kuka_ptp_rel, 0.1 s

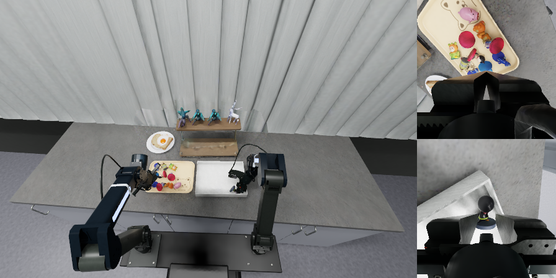R joints -2 124 67 -48 -24 -70, 293 -192 45, -22 40 -89, -86 36 37, 30. L joints 2 67 45 -44 2 -50, 259 254 207, 35 -1 -94, -75 60 -29, 0. Camera -107 -34 987, 63 2 -77, 2 -100 0

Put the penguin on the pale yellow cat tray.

R: PTP_REL {A1 0.42, A2 0.51, A3 -0.50, A4 1.11, A5 -0.09, A6 0.36}
R: GRIP(29.5)
